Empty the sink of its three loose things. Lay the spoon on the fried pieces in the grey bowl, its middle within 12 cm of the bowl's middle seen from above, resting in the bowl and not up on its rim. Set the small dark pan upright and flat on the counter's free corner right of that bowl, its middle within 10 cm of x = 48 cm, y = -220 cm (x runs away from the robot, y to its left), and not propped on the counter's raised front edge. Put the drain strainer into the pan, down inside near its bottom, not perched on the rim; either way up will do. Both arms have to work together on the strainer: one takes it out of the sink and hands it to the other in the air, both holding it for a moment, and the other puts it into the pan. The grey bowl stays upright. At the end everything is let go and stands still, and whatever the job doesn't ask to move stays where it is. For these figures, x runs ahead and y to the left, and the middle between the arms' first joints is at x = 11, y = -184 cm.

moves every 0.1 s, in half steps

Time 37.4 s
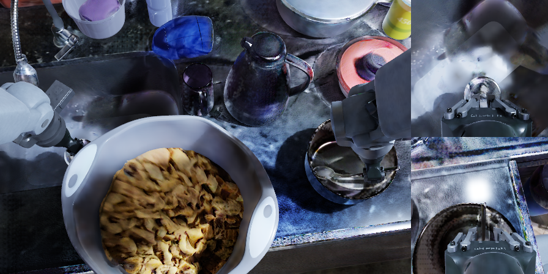C567 R586730327531595499495501400033e573572305 L422761352509599512584499446013e406606300

R506512501
R506512501
R504514499
R504510499
R504506499
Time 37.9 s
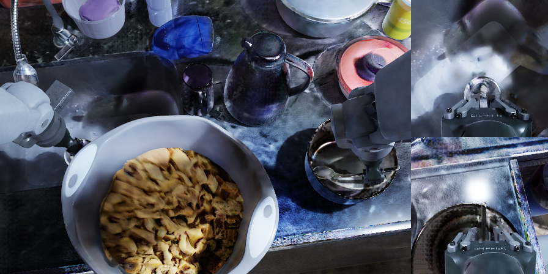C567 R586732327531595499495501400033e574573306 L422761352509599512584499446013e406606300

R502504500
hold
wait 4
R500500500500498500467
R500500500500498500467
R502500500500500500477
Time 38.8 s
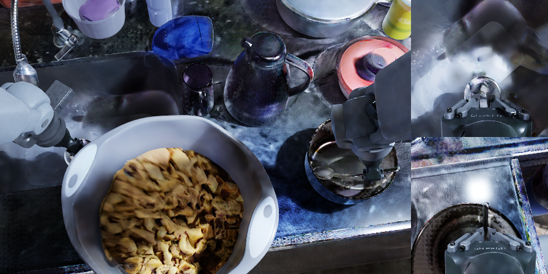C567 R586733327531595500496501400008e574573306 L422761352509599512584499446013e406605300

R502500498500500500493
R502500498500500500493
R502498500500500500493
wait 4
R498478500 L502482500
R496458499500498502493 L506462501
R495436503502496502493 L511440504500504502490
R496422501502494502493 L516432503500508502490
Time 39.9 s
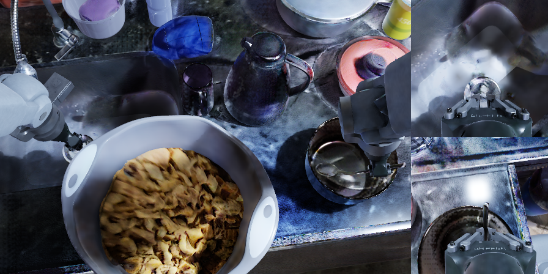C567 R586723326530595500497501400008e575565300 L423752352509599512583500444013e406598298

R486406502503492507493 L524418504500516500490
R480396501503490509493e513420413 L528408505500522500490
R466400498503486509493e514426409 L531400509500526500490
R452408496504484513493 L535400510500532500490
R431420490506480515493 L533400510500534500490
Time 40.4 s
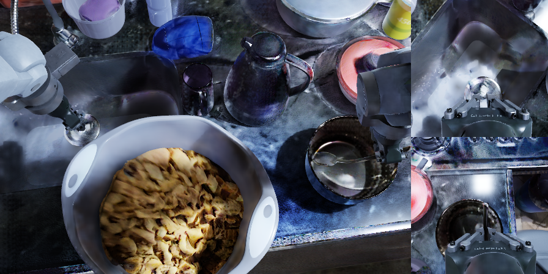C567 R578700325521598504509502400008e577548280 L431728354512599510568499426013e409581293

R419428490505476517493 L533398510500536500490
R419446488504476515493 L527412509502532500490
R428458492504480513493 L521426506502526500490e502462476
R431466488502482513493e519490461 L518436499500524500490e497470479
R456478495503488507493e519496475 L516458503500514500490
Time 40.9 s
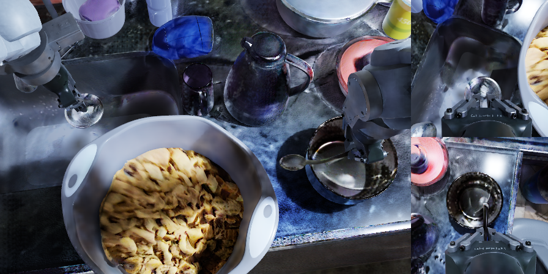C567 R560688322508599509525507403008e579541266 L436708356514599507547500412013e412569288

R450484495503488509493 L515456505500514500490
R437482491502484513493 L518446501500522500490
R427478489504480515493 L521430510502524500490
R455486492503488509493 L513458506502514500490e488490486
R452492494503488509493 L515464505502514500490e482496489
